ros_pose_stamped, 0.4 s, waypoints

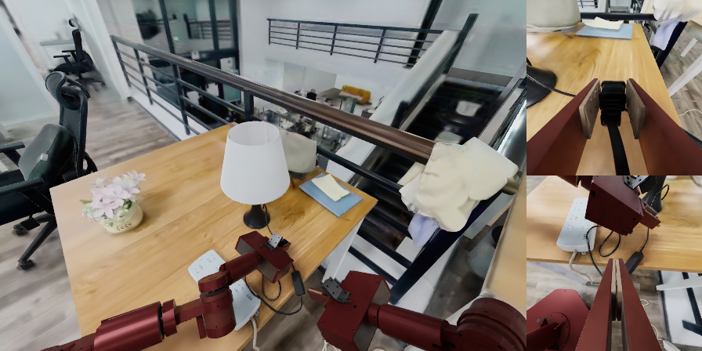R 525 -119 125, 50 55 -67, 74 -67 0, 0. L 696 -61 64, 65 -58 -50, -67 -75 0, 22. Base. Camera 311 0 647, 78 0 -63, 1 -100 1
right_pose: {position: {x: 0.5246, y: -0.1192, z: 0.1245}, orientation: {x: -0.834, y: -0.371, z: -0.374, w: 0.165}}
right_gripper: {position: 0.0000}
left_pose: {position: {x: 0.6960, y: -0.0613, z: 0.0637}, orientation: {x: 0.808, y: -0.308, z: 0.469, w: 0.180}}
left_gripper: {position: 0.0224}
base: {forward: 0.0000, left: 0.0000, turn_left: 0.000}

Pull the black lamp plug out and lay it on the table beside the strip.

right_pose: {position: {x: 0.5251, y: -0.1187, z: 0.1252}, orientation: {x: -0.834, y: -0.371, z: -0.374, w: 0.166}}
left_pose: {position: {x: 0.6935, y: -0.0625, z: 0.0613}, orientation: {x: 0.808, y: -0.308, z: 0.469, w: 0.180}}
left_gripper: {position: 0.0000}
